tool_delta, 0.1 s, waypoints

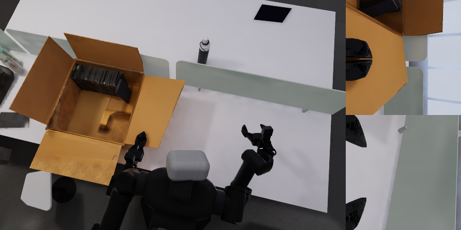R 436 1387 375, -5 60 80, 100 3 3, 92. L -204 1357 314, 28 19 94, 96 0 -28, 0. Camera 1624, -2 95 30, 100 3 0

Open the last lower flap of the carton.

L451508512501494499501
